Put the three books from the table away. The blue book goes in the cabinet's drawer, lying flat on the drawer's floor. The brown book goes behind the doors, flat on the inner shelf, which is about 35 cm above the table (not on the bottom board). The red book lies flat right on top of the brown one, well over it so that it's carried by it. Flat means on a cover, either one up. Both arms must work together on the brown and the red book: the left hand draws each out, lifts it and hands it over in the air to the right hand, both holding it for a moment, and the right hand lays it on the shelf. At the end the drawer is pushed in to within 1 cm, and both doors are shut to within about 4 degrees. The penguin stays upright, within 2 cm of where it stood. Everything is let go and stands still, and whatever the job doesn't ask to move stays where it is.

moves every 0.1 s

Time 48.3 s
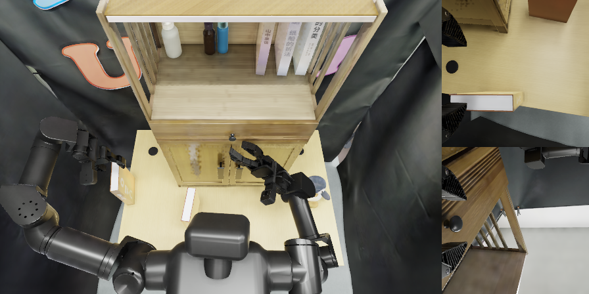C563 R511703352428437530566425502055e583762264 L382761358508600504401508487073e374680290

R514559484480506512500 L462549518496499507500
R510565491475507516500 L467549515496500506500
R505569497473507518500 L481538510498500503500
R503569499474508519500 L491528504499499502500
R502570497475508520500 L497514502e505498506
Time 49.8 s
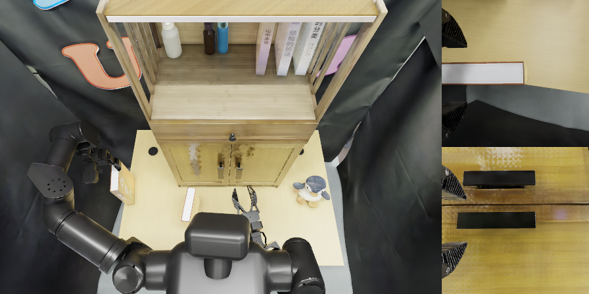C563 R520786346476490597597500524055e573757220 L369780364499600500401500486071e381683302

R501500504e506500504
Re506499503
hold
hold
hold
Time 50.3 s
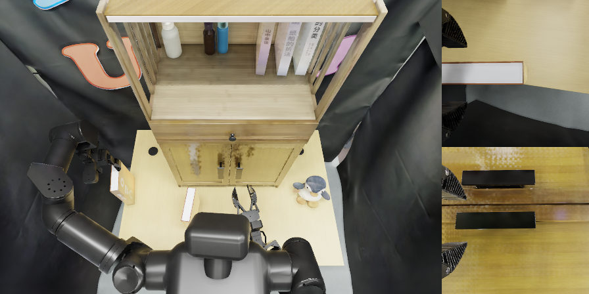C563 R520786346476490597597500524055e574757221 L369781363500600500401500486071e381683302

hold
hold
hold
hold
R498499506 L501508497
R495499513 L502515494
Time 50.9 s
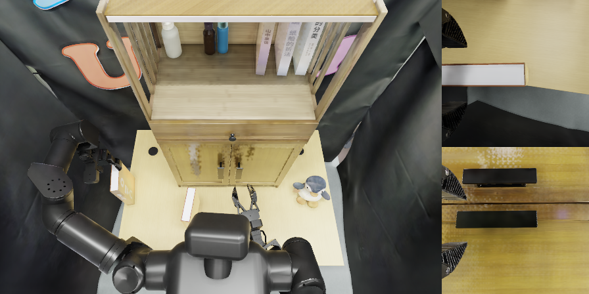C563 R520786347476491597597500524055e575758222 L370781364500600501401500486071e381683302

R493497520 L502527492
R492496523 L501536493
R493497523500500500496e502508520 L500536494
R493497523e504507521 L498533495
R495498514500499499460 L499522497
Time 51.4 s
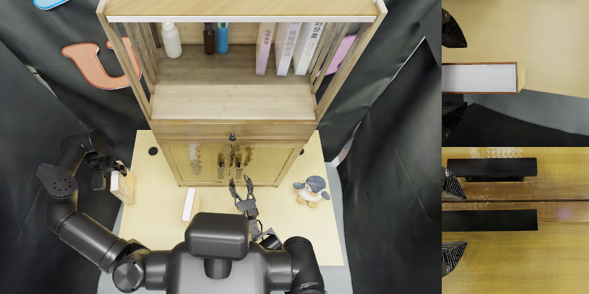C563 R517785358476491597597500524048e574762230 L371797362500600501401501486071e380689302

R498499506500500500460 L498514497
R499500501500500500460 L498506498499499500460
R499500500500500500472e503500503 L498503498499499500460
R499500500500500500472 L497501499500499500460
R499500500500500500472 L498501499500500500460
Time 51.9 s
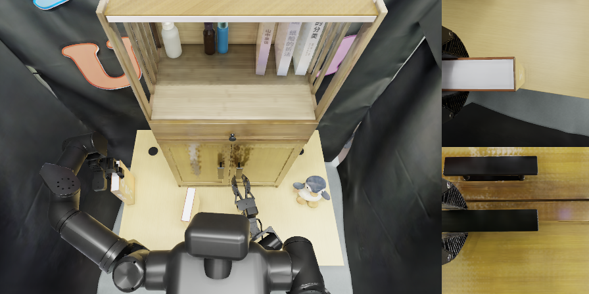C563 R516785359477491597597500524029e574762232 L371799362500600500401500485037e381691303

L499501499500500500464
L499501499500500500464
L499501499500500500464
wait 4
R500500494500498500490
R501500488500496500490
R504500476499493499490
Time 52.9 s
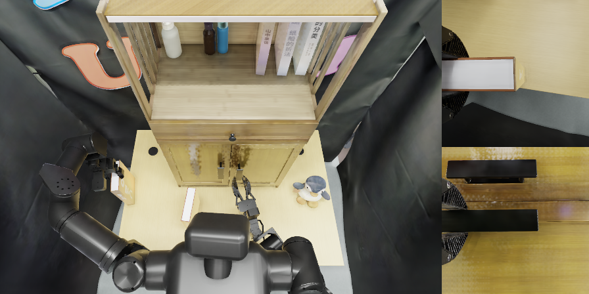C563 R517785357474491596597500526029e576761231 L370799362500600501401500485037e381691303

R506500466498491499490
R512500456498488499490 L500499499
R517501452498486499490 L500497499
R522501452497486499490 L501483499
R525501453497486498490 L502470499
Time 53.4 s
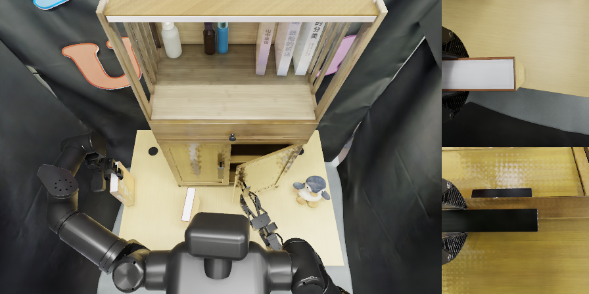C563 R523785337454495589589500546029e595748224 L370798360500600499401500486037e380690302

R530501456498486498490 L507461500501503496490
R533501458498486498490e534463500 L512460499502505493490
R537502462497486498490e531464505 L518462495502507491490
R540502465497486498490 L520464494502508489490
R543502470498486497490 L524466491502509487490
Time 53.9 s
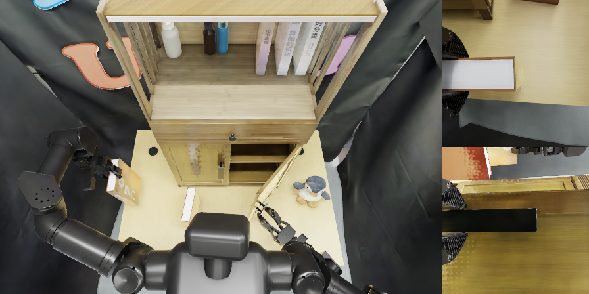C563 R543784316431500572572500569030e614729227 L378779355515599498401515496037e376683295

R545502473498486497490 L525468490502509487490
R547502478498486497490 L527470488501509485490e495486485
R548503481498487497490 L527470487501509485490e496485486
R549503486498486497490 L525471485501508485490
R550503490498486497490 L525473484500507485490
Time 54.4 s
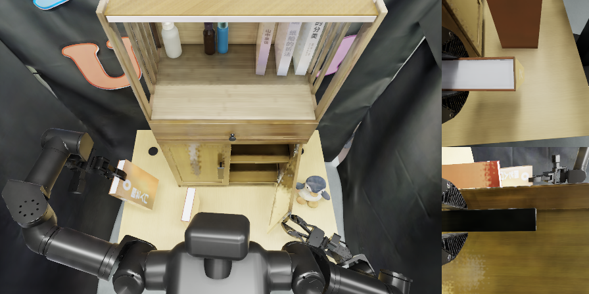C563 R567784307415504553553501585029e622720239 L391765347541591495409541511037e373679287

R549503496499486496533e502500510 L528473484499506484490
R547503499499487496534e499506506 L528473485499505484490
R534501502500492498530 L528474485499504484490e497492489
R522499507501496498514 L528474484498504484490e498491490
R510499504 L528475484498504484490
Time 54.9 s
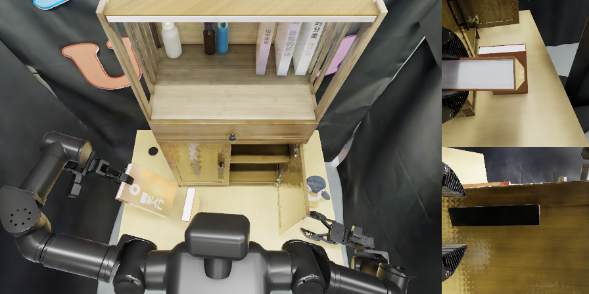C563 R583785306408508537537501593061e622721242 L404754339562577488424563516037e371677282

R504499504 L529476484498503484490
R501499501 L531478484497503484490
L533478485497503485490e500494497
R503499498 L535480486497503485490e502492499
R506499496500502500500 L535482487496503487490
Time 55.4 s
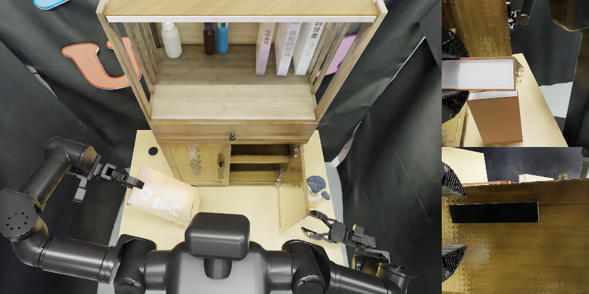C563 R585785307408508538538500592061e622721242 L422744331581556480447583515037e370677280

R511502487 L536487488496504488490
R514505479499503500500 L538489489497504489490
R509522469493504497500 L540493491497504491490
R502538460487503495500 L541494492497504491490e509490516
R491551457482503494500e494503483 L540498493497505493490e511490519
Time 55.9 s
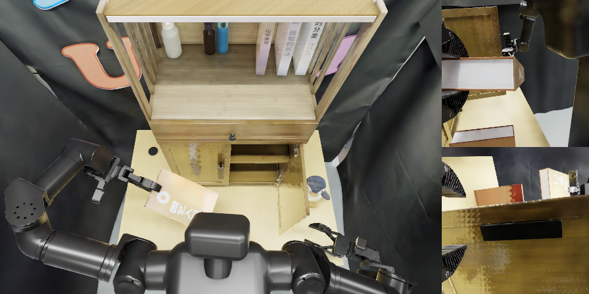C563 R589793296410515541542506591061e621722238 L439741327587542473461591514037e372675284

R483557460480504492500e496500485 L539502492497505495490
R474556467482504489500 L539504493497505495490
R466553471484502488500 L540503493497504495490
R453543480492499487500 L531503494498503497490
R445536490499497486500 L523501494
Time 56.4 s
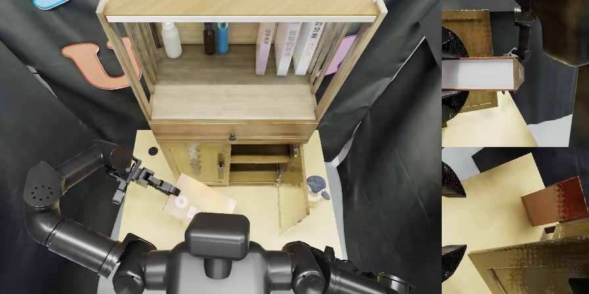C563 R571824280420548537550518585061e621720235 L457745323586536465467593513037e378673294

R437519503509494486500 L513499497
R433507511517492485500 L506496499
R439491518524492488500e495502488 L503495501
R445481519527491491500e491507481 L503495501
R456475519528493494500 L503495501
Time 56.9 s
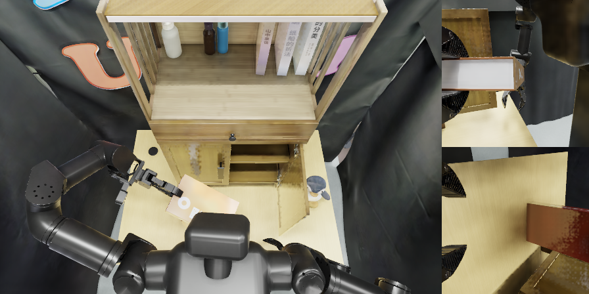C563 R541824285426551544536474590061e620720232 L459746323586536464467593513037e378673295

R463470519529494496500 L503495501
R471468516530494497505 L502496501
R475465514530494499505 L501497500
R481463513530494500507
R483461512530494501500
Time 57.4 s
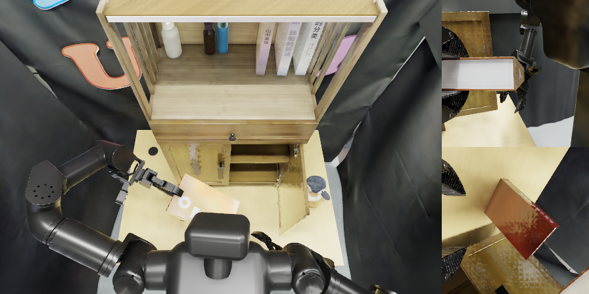C563 R528808291421525556524428565067e616724226 L460745323587534464468594513037e378673295

R487460511530494502505
R489458510530494504500
R490456510530494504500
R490455511530494504500
R490453511530495505500
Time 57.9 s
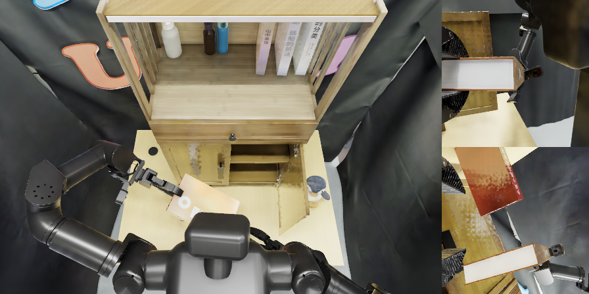C563 R522786295414489550525405521071e614728227 L460744323587534464468594513037e378673295

R490451512530495505500e495511502
R486453512526495505500
R483455514523496504500
R485470511514497503500
R488484508506499502500
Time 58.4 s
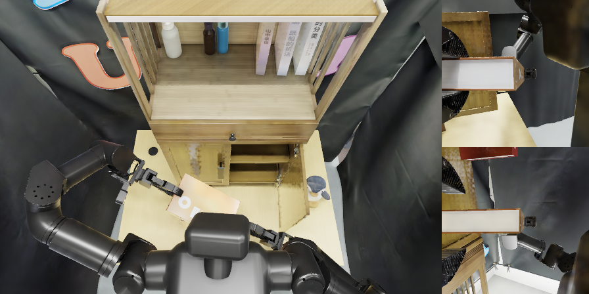C563 R515767301413467536531406487071e612733229 L460744323587534464468594513037e378673295

R493494502
R497497500
hold
hold
R492498501
R484496503
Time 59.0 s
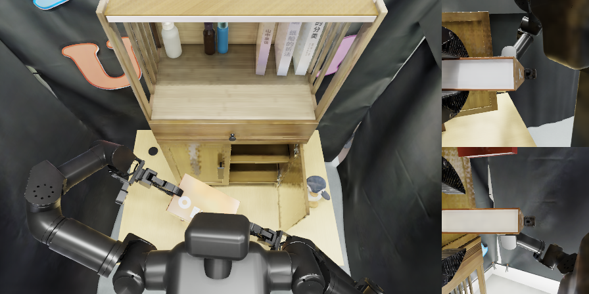C563 R512765301413466536531406487071e611735229 L460744323587534464468594513037e378673295

R476491506500500500493
R471489508500500500493
R477489507500500501460
R484491505500500502460
R492496502500499501460
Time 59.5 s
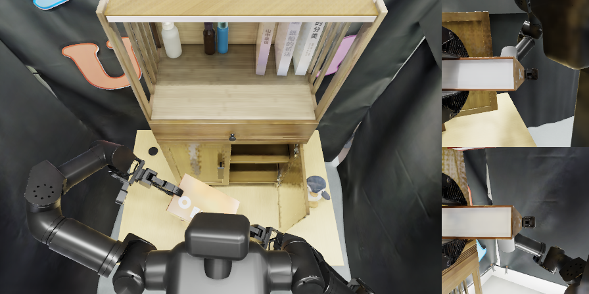C563 R502762304413467536531406487038e606740229 L460744323587535464468594513037e378673295

R497498500500499501461
R498499500500500500464
R498499499500500500464
R498499499500500500464
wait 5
L501500500500500500534
L501500500500500500534
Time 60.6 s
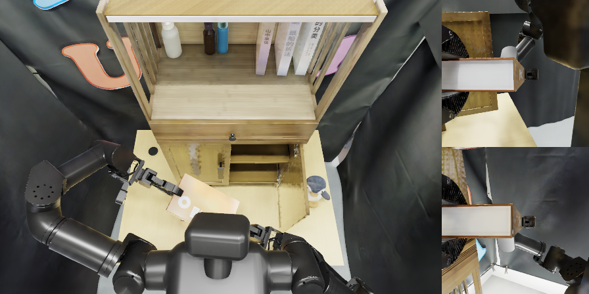C563 R501762305413467536531406487037e606741229 L460744323587534465468594513048e378673295

L501501499500500500530
R500498499 L498503500501500501514
R500496500 L498504500
R500496500 L498504500
R500497500 L499503499
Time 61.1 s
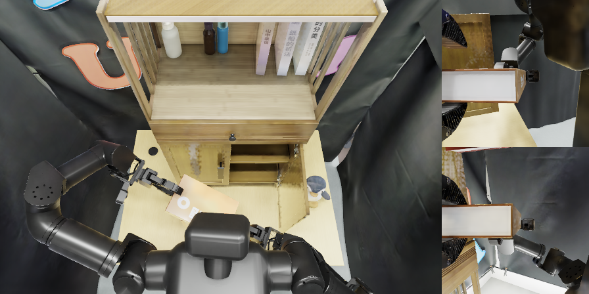C563 R501763304412467536530405487036e606741229 L460744323587534465469594513070e378673294

R500497500 L499502500
R500498500
L493498503
R501500500 L486495505
R510503498500501501490 L477492511500500501500
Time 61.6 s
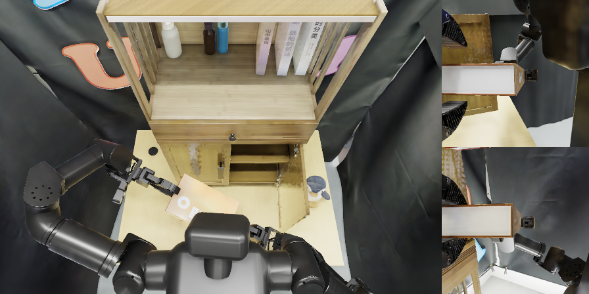C563 R501762304413466536532406487036e606740228 L456743324587534464468594513070e378673294

R518506495501502501490 L472490515501500503500
R532512497503512503490 L481499514503498510500
R543514499505520506490 L492506511505498516500
R543514503506525508490 L501513506506498522500
R539512506508527508490 L507519505506497526500
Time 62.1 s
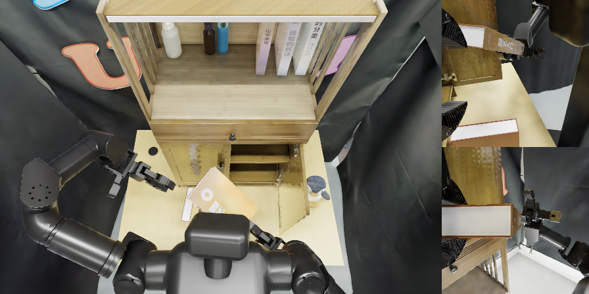C563 R517765304428454552536411471036e602738219 L450746329578555469447583517070e380667294

R535508511509529508490 L511523501506498527500
R532508513509529508490 L512527500507498527500
R530507518508528508490 L512535498507497526500
R529505522508528507490 L512542496507496524500
R528499535502528504490 L511537493507495524500e530480511
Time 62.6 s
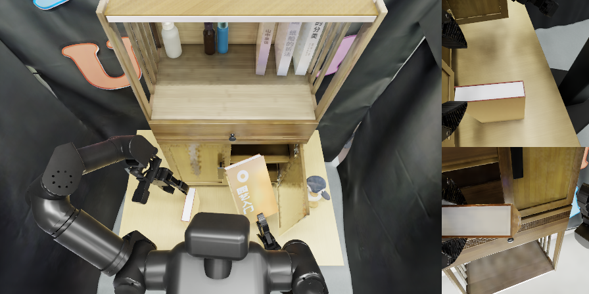C563 R536767314474436572523423440036e578748210 L457764331540590485412543520070e398649299

R526494547494527501490 L511528492508495524500e534480510
R517487549483519497490 L511522493508496524500
R507483547475511496490e508486486 L511521494508496525500
R501481540474505496490e522484490 L509524495506498518500
R495480538475501496490 L507527493503500511500e522514524
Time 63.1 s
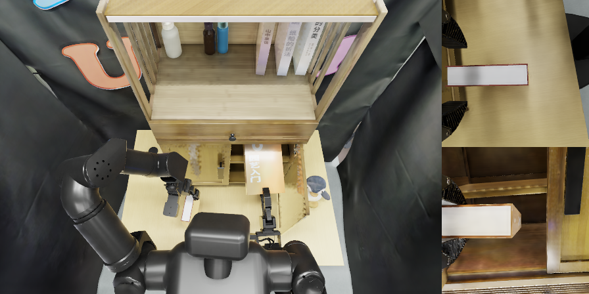C563 R543764337494466594505406466036e572747205 L461775330505600500401505515070e417642306

R492480540478499496490 L503519495500499506500e502517517
R495480543480499497490 L504509495
R495481545487499497490e508524533 L503502499
R496481546493500497490e507529542
R497486533498500498490 Le493504500
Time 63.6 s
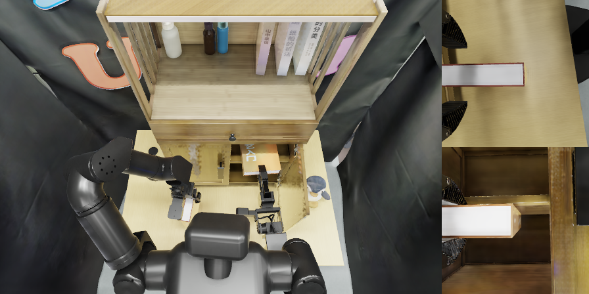C563 R540759360492502600501400502036e575754216 L461780329499600500401499514070e418646311

R497489518 Le491505501
R499497507
R500500503e505501505
Re505500503
R500498501
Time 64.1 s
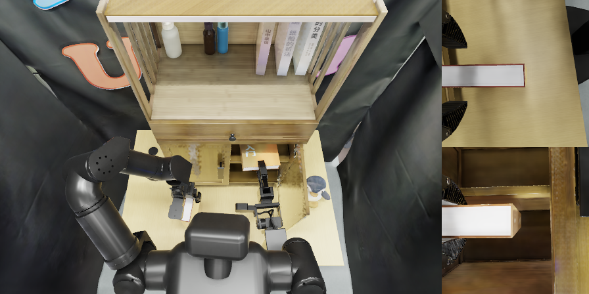C563 R539757363492501600501400501036e576756220 L462780329500600500401500514070e416647311

hold
hold
hold
hold
hold
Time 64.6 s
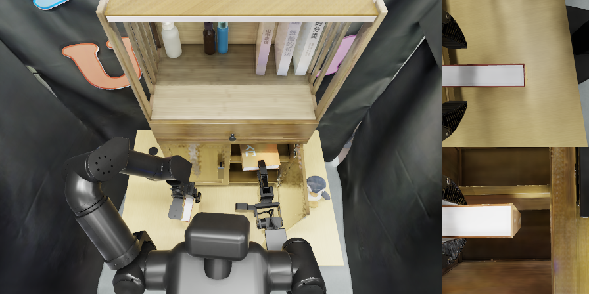C563 R539757363492500600500400500036e576756220 L462780329500600500401500514070e416648311

hold
R500503502499500500490 L499508496
R500507505 L498515493500499500500
R500510506498500500522 L498527490
R499511507498500500522 L497535492
R499508505499500500520e506502508 L497535493e498530519
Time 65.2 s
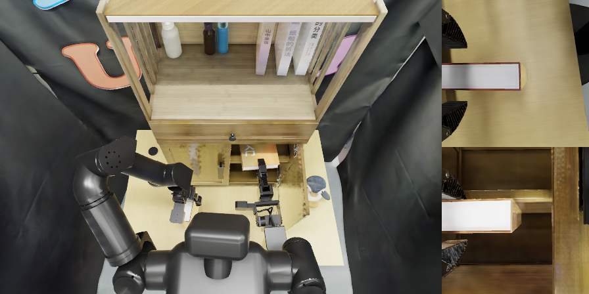C563 R539759365492502600499400502053e576757222 L461791327500600501401500514070e417654316

R500509501499500500509e508500505 L498532495e495530516
R499506499 L501521497
R499506499 L501512497
R499507499 L500505500500500500460
R499507499 L500502500500500500460
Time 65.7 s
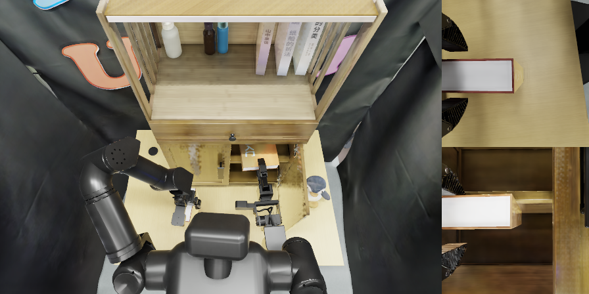C563 R539760366492501600499400501058e578758224 L461799326500600500401500513053e416662321

R500507499 L500500500500500500460
R500506499 L500500500500500500460
R500504499 L500500500500500500463
R500503500 L500500500500500500463
R500503500 L500500500500500500463
